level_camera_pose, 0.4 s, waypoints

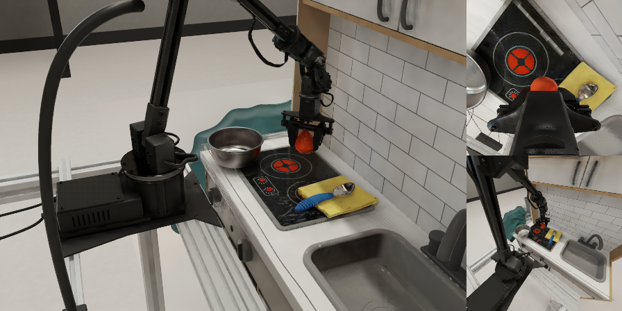R 135 405 798, -1 100 -1, 91 0 -43, 39. Camera 483, 0 48 88, 100 1 0
R534601450499600499591500457039

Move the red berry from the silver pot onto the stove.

R536609449501600500590500457000
